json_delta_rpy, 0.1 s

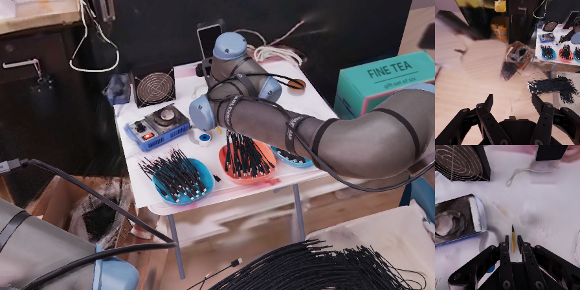R 924 -229 22, 28 -3 -96, -9 -100 0, 24. L 369 365 418, 46 -1 -89, 1 -100 2, 87. Camera -90 302 998, 65 -34 -68, -47 -88 0

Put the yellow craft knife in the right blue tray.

{}
